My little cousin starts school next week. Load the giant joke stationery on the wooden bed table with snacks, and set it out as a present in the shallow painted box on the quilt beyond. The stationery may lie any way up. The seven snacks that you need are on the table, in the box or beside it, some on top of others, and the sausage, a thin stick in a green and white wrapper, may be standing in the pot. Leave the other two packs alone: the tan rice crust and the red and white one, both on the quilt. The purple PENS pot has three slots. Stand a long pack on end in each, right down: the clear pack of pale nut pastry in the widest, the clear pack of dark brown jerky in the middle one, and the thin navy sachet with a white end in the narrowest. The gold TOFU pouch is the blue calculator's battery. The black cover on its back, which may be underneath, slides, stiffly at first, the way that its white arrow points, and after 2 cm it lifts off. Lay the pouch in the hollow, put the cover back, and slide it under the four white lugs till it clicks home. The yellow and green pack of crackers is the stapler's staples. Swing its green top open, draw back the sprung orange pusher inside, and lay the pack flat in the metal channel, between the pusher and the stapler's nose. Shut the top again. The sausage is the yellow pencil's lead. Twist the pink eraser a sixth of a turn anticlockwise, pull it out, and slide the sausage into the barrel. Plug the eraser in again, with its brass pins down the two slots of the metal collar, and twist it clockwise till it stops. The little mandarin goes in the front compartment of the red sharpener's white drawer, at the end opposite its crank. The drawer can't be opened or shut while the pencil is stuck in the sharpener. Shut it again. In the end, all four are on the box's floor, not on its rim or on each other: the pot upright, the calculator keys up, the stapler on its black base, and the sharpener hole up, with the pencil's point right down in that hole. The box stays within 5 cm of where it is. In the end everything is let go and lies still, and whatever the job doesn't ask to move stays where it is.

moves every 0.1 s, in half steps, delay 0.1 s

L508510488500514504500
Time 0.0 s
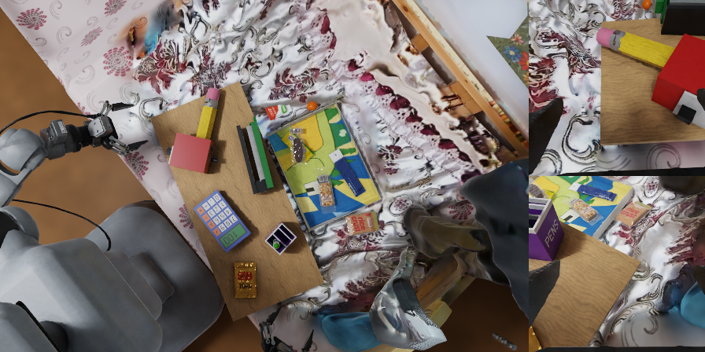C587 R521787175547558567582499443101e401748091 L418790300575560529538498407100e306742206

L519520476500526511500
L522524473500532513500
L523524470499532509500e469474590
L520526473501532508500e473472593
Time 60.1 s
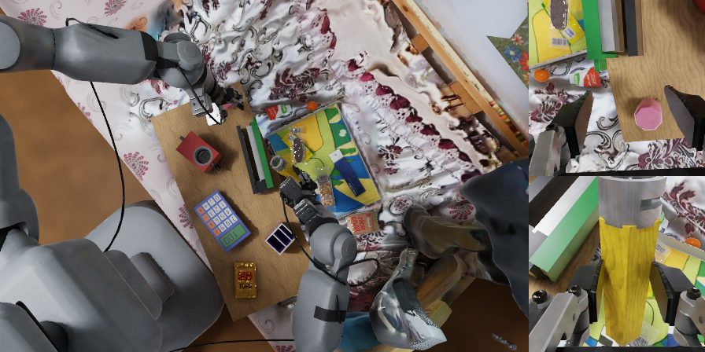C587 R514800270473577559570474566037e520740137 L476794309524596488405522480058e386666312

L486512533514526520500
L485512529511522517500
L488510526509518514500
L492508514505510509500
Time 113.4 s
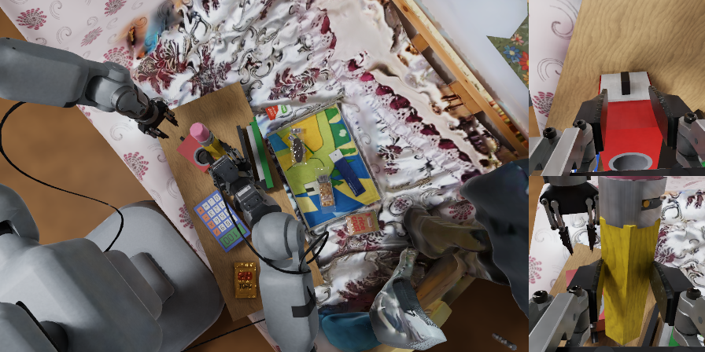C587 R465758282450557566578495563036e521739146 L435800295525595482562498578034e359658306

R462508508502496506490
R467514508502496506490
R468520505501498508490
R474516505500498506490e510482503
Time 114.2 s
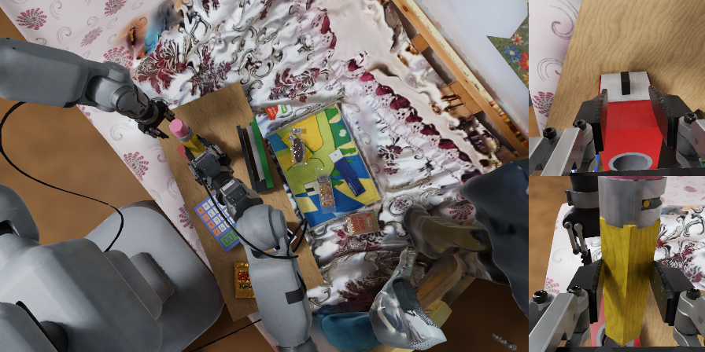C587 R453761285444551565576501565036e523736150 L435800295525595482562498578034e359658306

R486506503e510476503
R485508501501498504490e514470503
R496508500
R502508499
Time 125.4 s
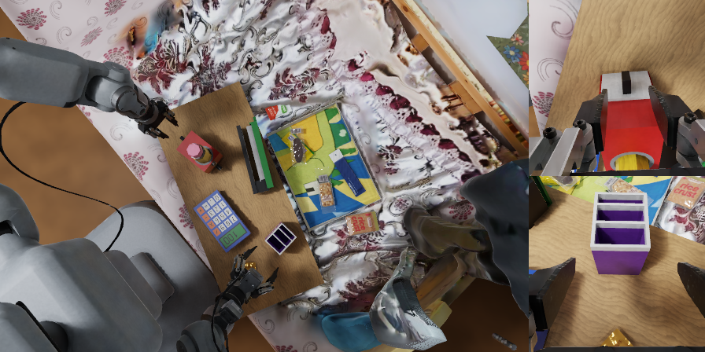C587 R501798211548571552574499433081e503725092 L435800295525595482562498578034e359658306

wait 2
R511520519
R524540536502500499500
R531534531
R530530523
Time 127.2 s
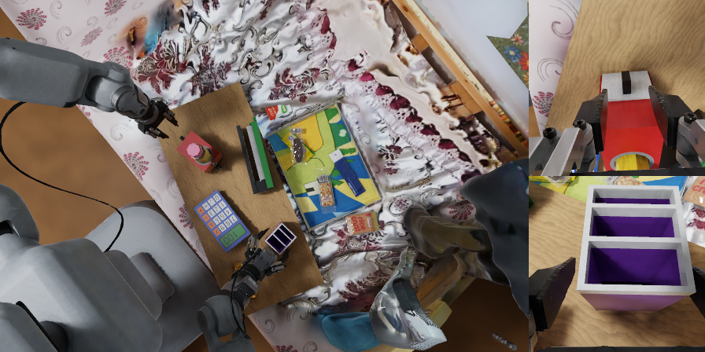C587 R509813223548570553574500433081e504737100 L435800295525595482562498578034e359658306

R508500504e494506496
R505498502e494504496
hold
hold
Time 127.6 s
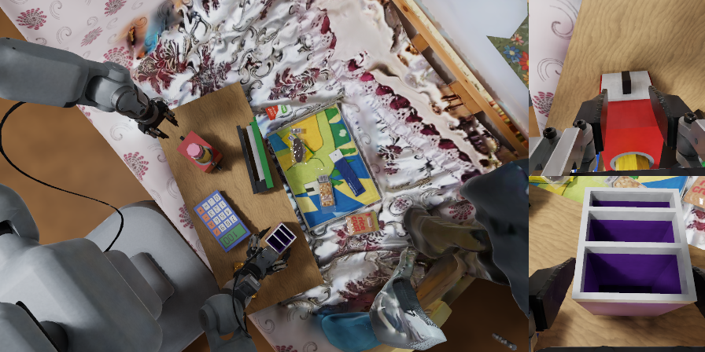C587 R510813223548570553574500433081e504738100 L435800295525595482562498578034e359658306

hold
hold
R503498501500500500460
R503498501500500500460
R500500500500500500460
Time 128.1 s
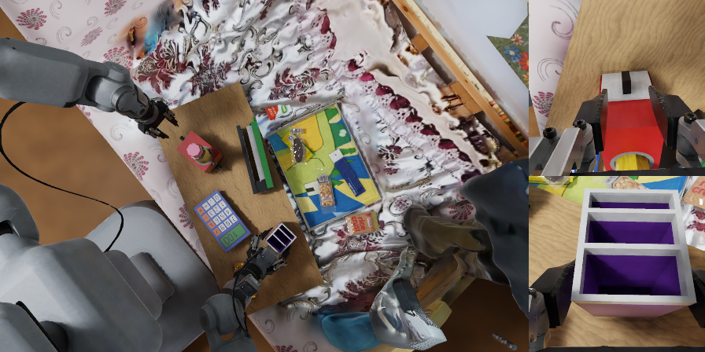C587 R510813223548570553574500433064e504738100 L435800295525595482562498578034e359658306

R500500500500500500460
R500500500500500500460
R500500500500500500460
R501500502
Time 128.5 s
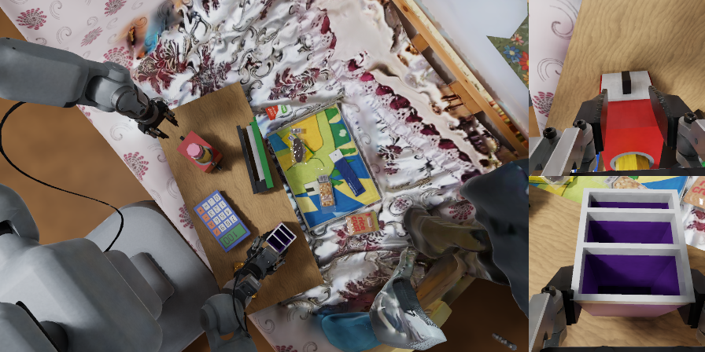C587 R510813223548570553574500433057e504737100 L435800295525595482562498578034e359658306

R501500502
R500500500
hold
R501456504
R503412509
R520398548506502498490
R529414579507504495490
R531444584505504496490e508560567
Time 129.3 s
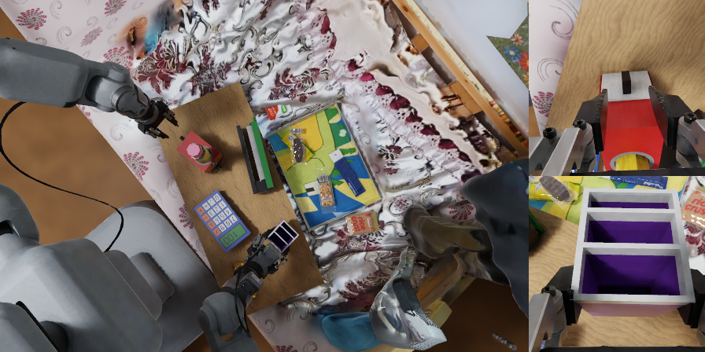C587 R512800228548571551573500432057e506738103 L435800295525595482562498578034e359658306

R533466577e503556565
R534480569
R534484569503504497490
R532490569
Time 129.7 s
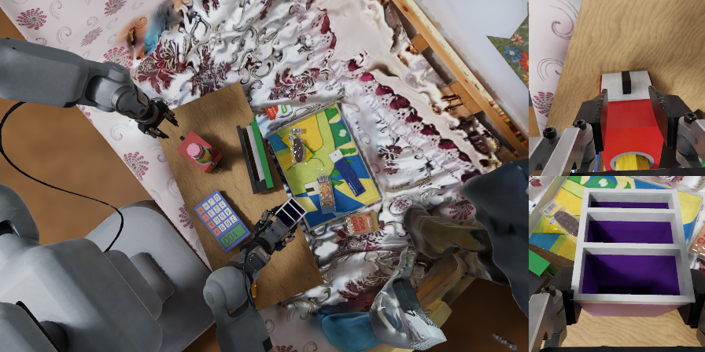C587 R517795243549570552572500431057e507748117 L435800295525595482562498578034e359658306

R529496568
R534498569501504497490
R534500569
R531502567
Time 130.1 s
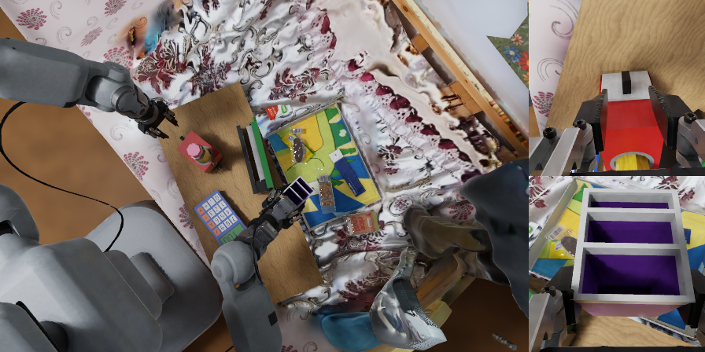C587 R521795257550569551571500430057e508754130 L435800295525595482562498578034e359658306

R532508565502502499490
R531510567
R531512565499504498490e509498565
R531514565e510494567
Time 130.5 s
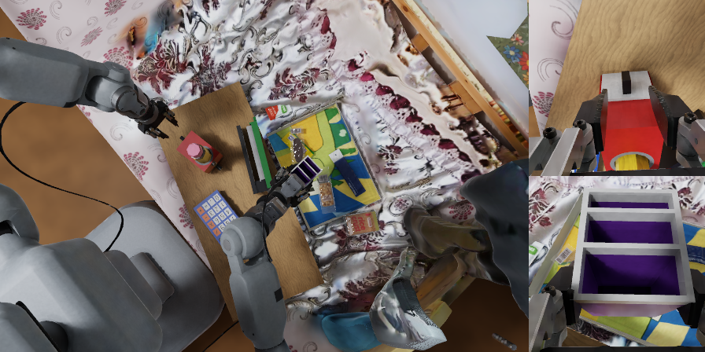C587 R527798273551569551570501429057e509756144 L435800295525595482562498578034e359658306

R531518565
R532520563501504497490
R529522562
R527526562
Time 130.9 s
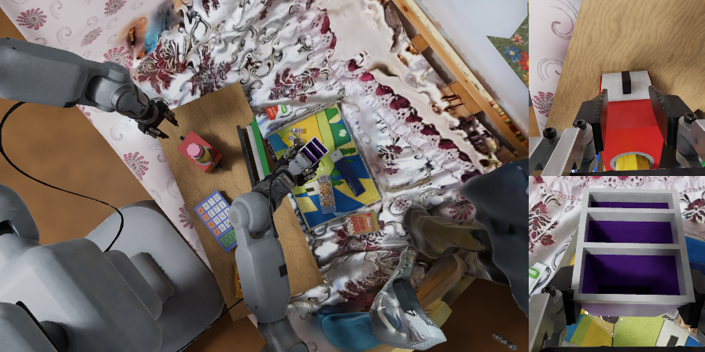C587 R531801284552568551569501428057e509756155 L435800295525595482562498578034e359658306

R530526559
R532530557501504497490
R531536555
R524536549
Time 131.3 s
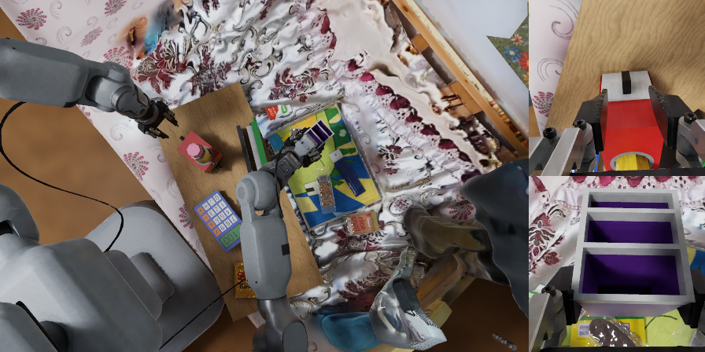C587 R536808297553568551569501427057e507757166 L435800295525595482562498578034e359658306

R521520528499504498490
R517518522
R513522523e497492527
R511522519
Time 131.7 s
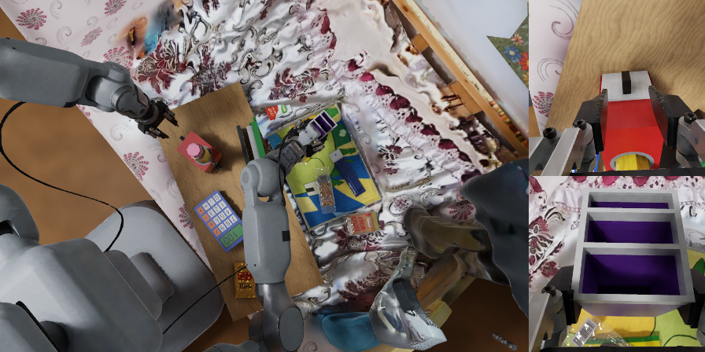C587 R538815304554568550568501426057e504757174 L435800295525595482562498578034e359658306

R514514514
R511510513501502497490
R509506514
R505506513
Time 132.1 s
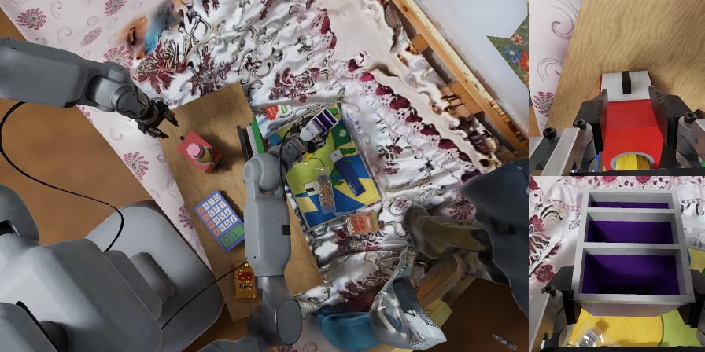C587 R540818306554568550567501426057e504756177 L435800295525595482562498578034e359658306

R506504511
R508504510
R506502511e505488513
R505500509e507486512
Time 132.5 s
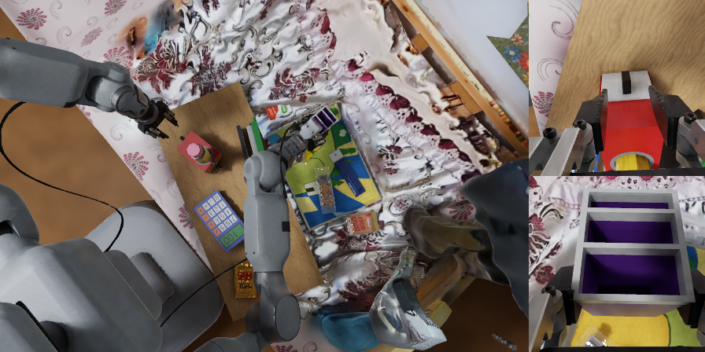C587 R540820308554568550567501426057e503756179 L435800295525595482562498578034e359658306

R505494507
R503494503
R503494503
R503494503
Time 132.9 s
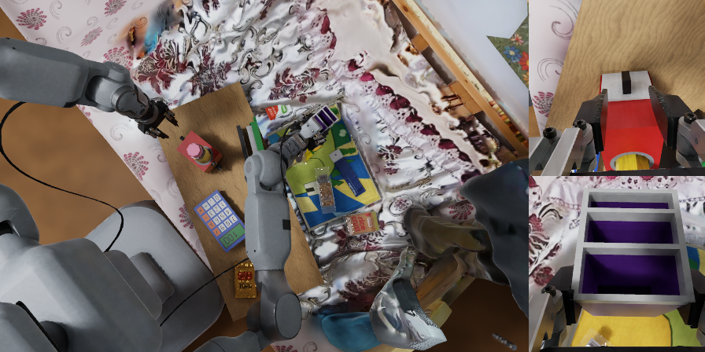C587 R541821308555567550567500426057e503755180 L435800295525595482562498578034e359658306

R503494503
R503494503
R503494503
R501494502
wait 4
R513516500
R522530496
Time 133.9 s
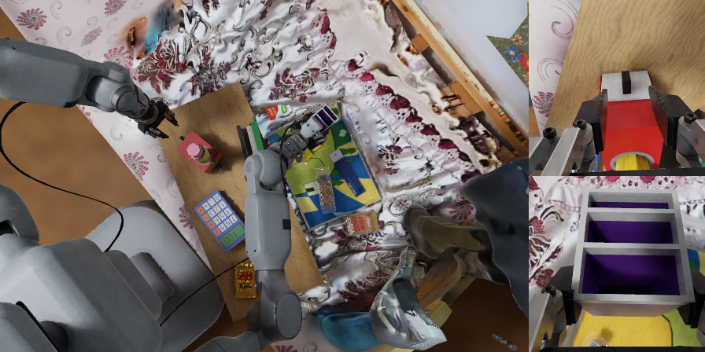C587 R541821309555567550567501426057e503755180 L435800295525595482562498578034e359658306

R521526492
R507526495
R499528498
R497532497
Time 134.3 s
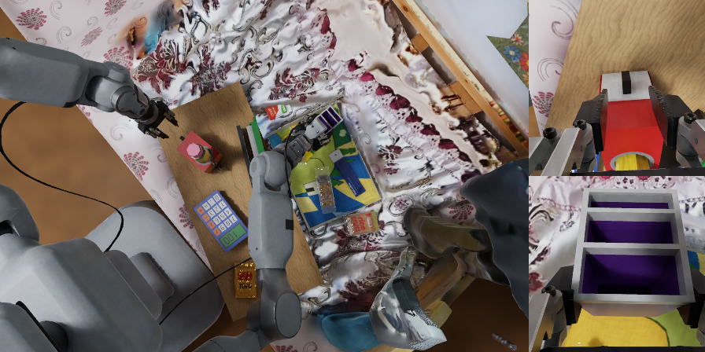C587 R544826308555567550567501426057e503755181 L435800295525595482562498578034e359658306

R499520496
R497516499
R498516501
R497520499
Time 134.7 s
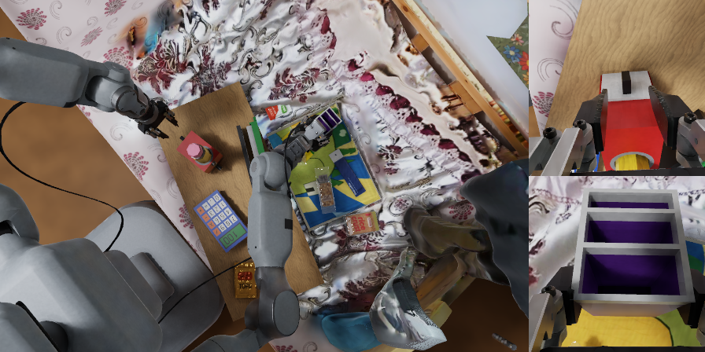C587 R544828308555567550567501426057e502756181 L435800295525595482562498578034e359658306

R497518497
R497518499
R496516500e499494509
R497512499e503494508
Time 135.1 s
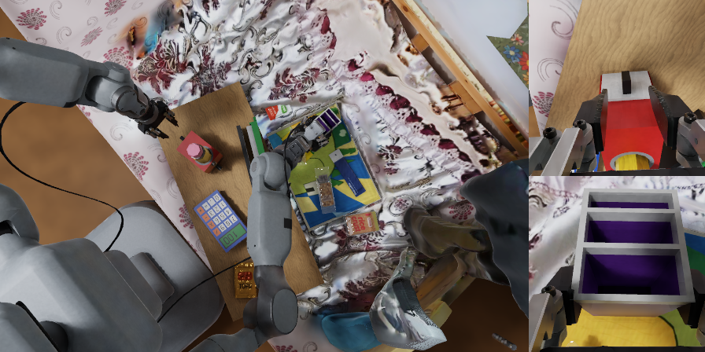C587 R544831308555567550567501426057e501756182 L435800295525595482562498578034e359658306

R500504500
R501504497
R501504497
R499504498
R499504498
R501504497
R501504497
R499504498
R499504498
R501504497
R501504497
R499504498
R499504498497502499514
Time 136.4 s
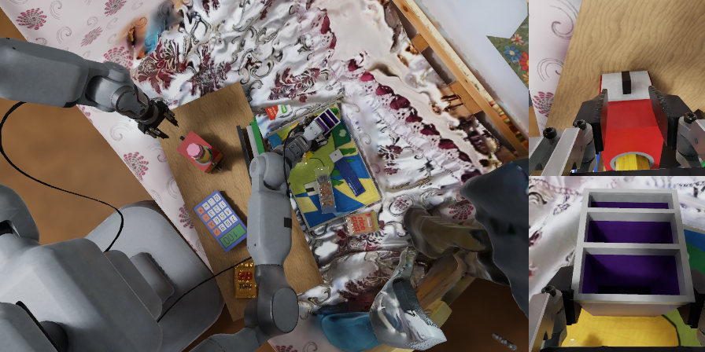C587 R544832308555567550567501426057e502756182 L435800295525595482562498578034e359658306

R501504497497502499514
R499504498500500500512
R501504497
R500506496
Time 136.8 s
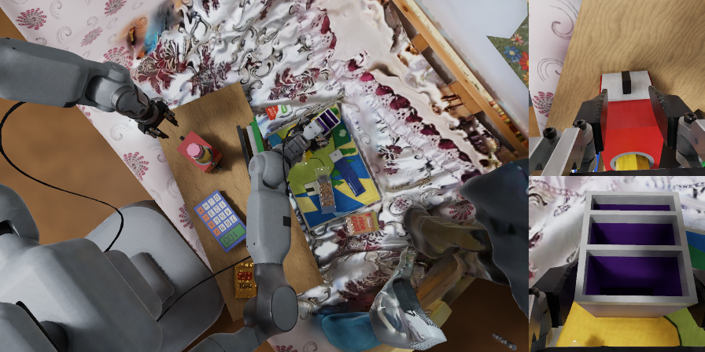C587 R544831309556567550566500425069e501755183 L435800295525595482562498578034e359658306

R500506496
R500506496
R500506496
R500506496
R500506496
R500504496
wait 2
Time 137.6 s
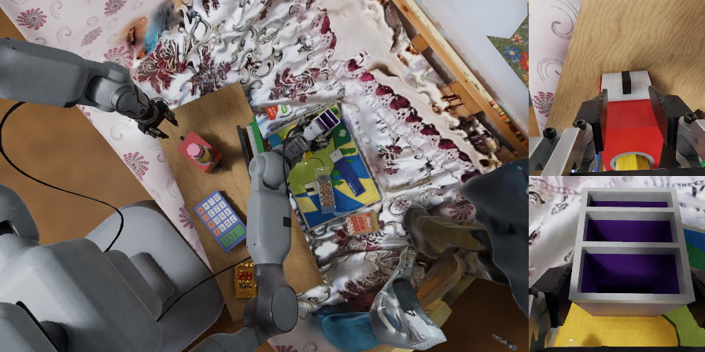C587 R544832308556567549566500425070e502756182 L435800295525595482562498578034e359658306

hold
hold
R476474481
R454448462
R437432462
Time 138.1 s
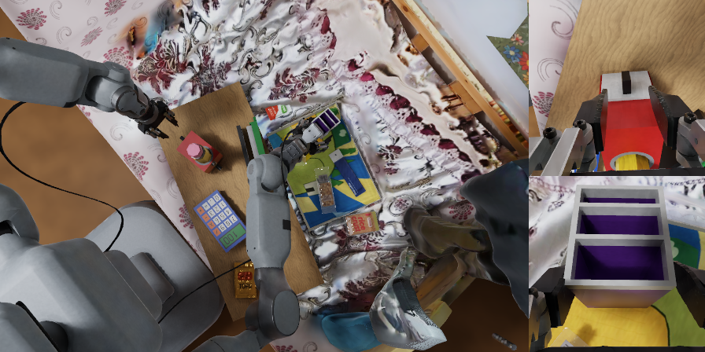C587 R542829304557567548566499425070e503756179 L435800295525595482562498578034e359658306

R434428465
R459440470510504516500
R485452476516512526500
R514462475517518530500
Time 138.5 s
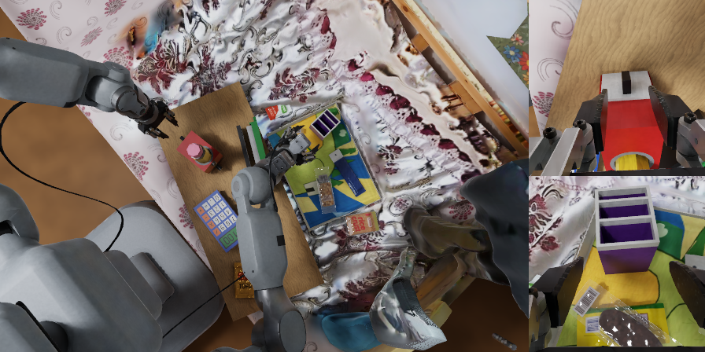C587 R533818296553569549564506423070e506757169 L435800295525595482562498578034e359658306

R518472480518518532500e494514462
R527478480517520530500e491516465
R525484476516522532500
R527486475514522531500
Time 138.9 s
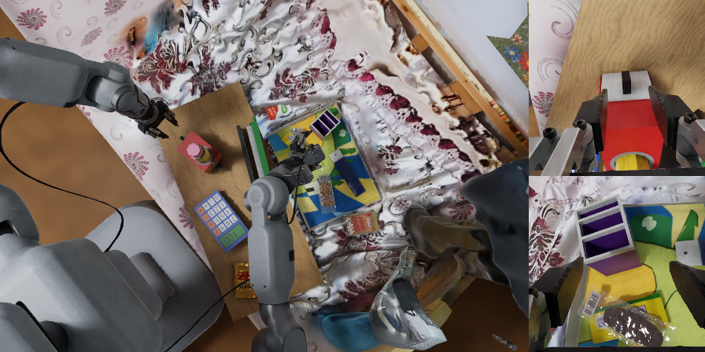C587 R536813292543574551549529418070e506759161 L435800295525595482562498578034e359658306

R531484476514522531500
R531488474514522531500
R534490470511522530500
R532494471510522533500
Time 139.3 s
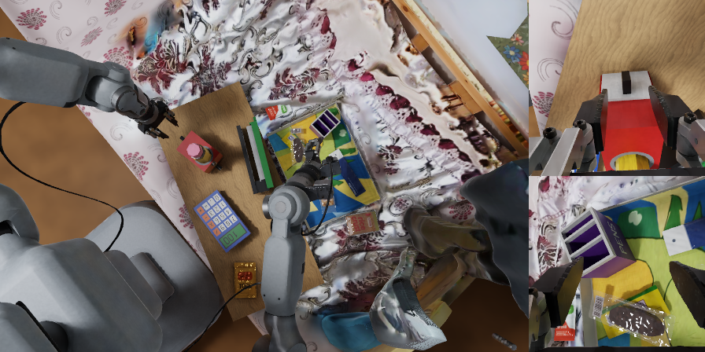C587 R541811286533579552527545415070e506760156 L435800295525595482562498578034e359658306

R536496472510524533500
R539502468507524531500e488512490
R537504467507524531500e487512494
R533506469505526532500
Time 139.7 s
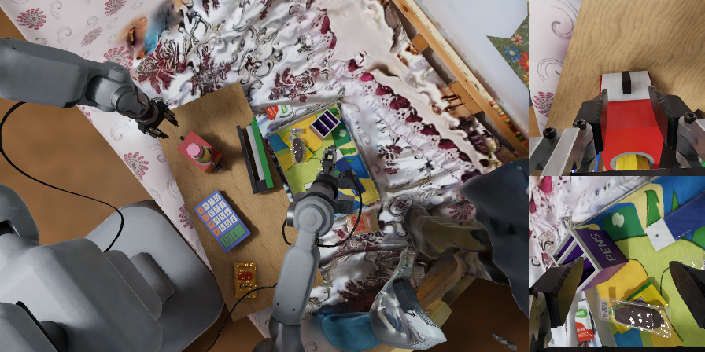C587 R547811280522582553502554416070e505761153 L435800295525595482562498578034e359658306

R533506469504526533500
R535508472504524533500
R536508472503524531500
R535510472503526531500
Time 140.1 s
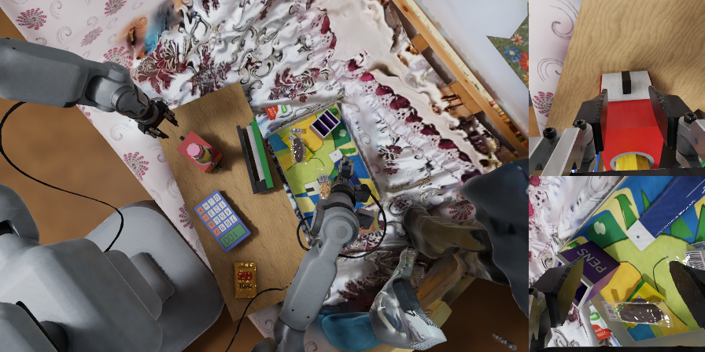C587 R553813274511585552475553419070e504762153 L435800295525595482562498578034e359658306

R533510475501526532500
R531514476499526532500
R532514477501526532500
R530518476499524532500
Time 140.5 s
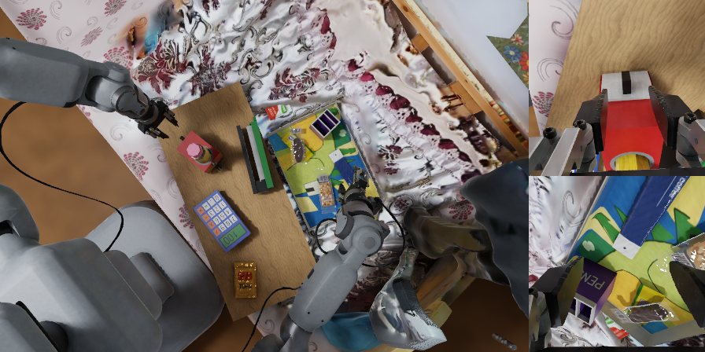C587 R559816268501586551449544426070e505761155 L435800295525595482562498578034e359658306

R530520476497524531500
R520508491498516518500
R514510493498514518500
R510512492497516520500
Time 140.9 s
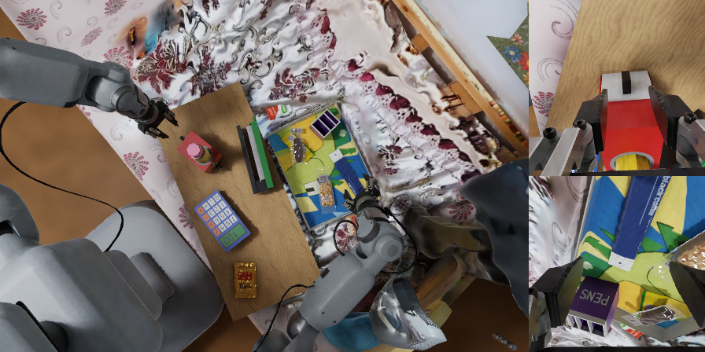C587 R563819264492586550433532434070e507759159 L435800295525595482562498578034e359658306

R517512489496516518500
R509506497500508511500
R506504500500508511500
R504506499498508511500
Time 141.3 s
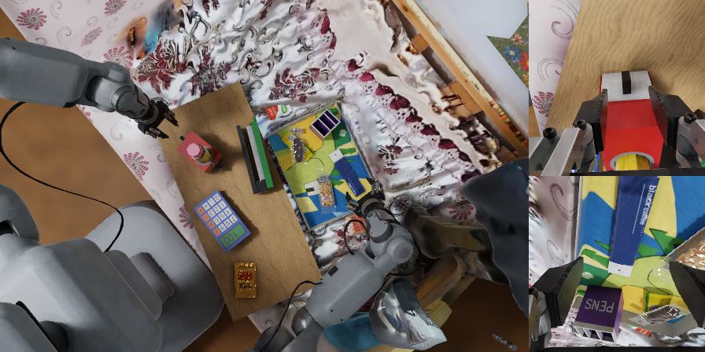C587 R565822261487586549424523439070e508756162 L435800295525595482562498578034e359658306

R508504499498508511500
R506504500500508511500
R506506498500508511500
R506506498498508511500
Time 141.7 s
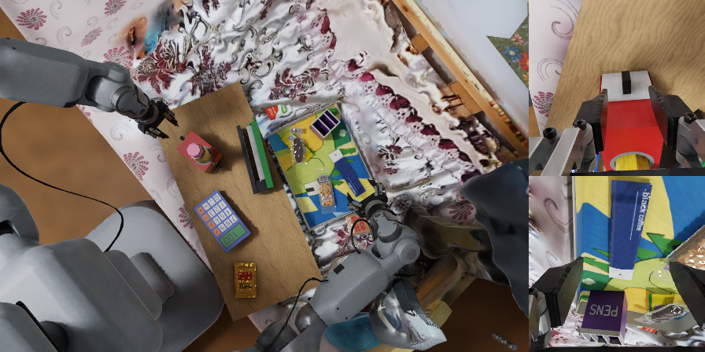C587 R567824260483586548420516443070e509754165 L435800295525595482562498578034e359658306

R504502500498506507500
R502496506
R498496505
R498496505
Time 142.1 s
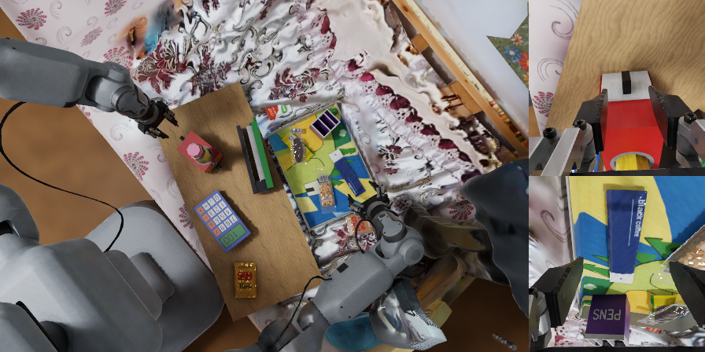C587 R568825259482586548417513445070e510753167 L435800295525595482562498578034e359658306

R498496505
R498498505
R498498505
R498498505
R499498503
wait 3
R494524513500500500488
R491544522500500500488
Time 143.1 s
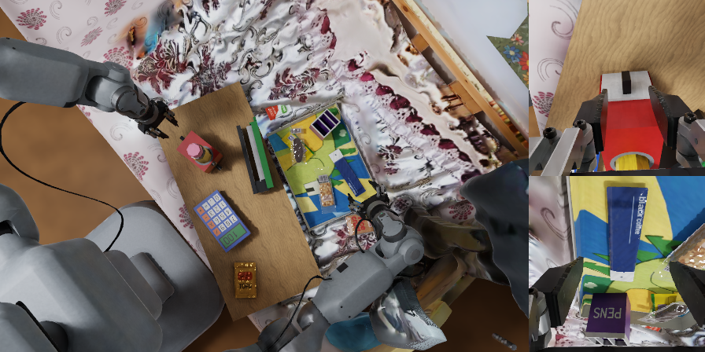C587 R568825260482586548417513446069e510753167 L435800295525595482562498578034e359658306

R489540517500500500492
R493532511
R496530512
R492530514
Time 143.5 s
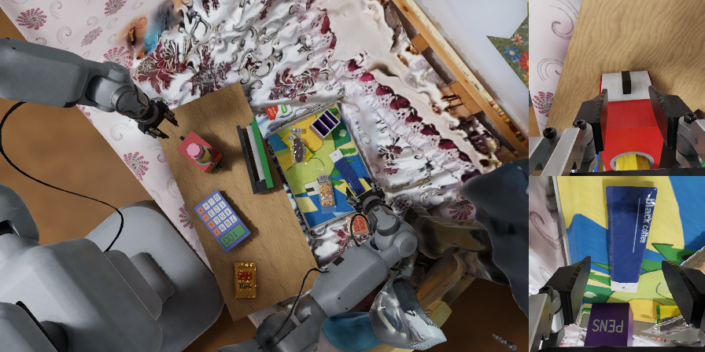C587 R566832264482585549417513446059e509753171 L435800295525595482562498578034e359658306

R498514507
R500512504
R498514507
R496514508
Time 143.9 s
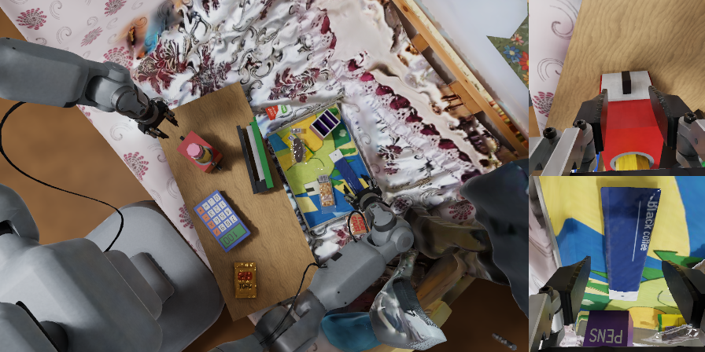C587 R565836266482585549417513446059e508753174 L435800295525595482562498578034e359658306

R498512507
R500510506
R498510507
R498510507
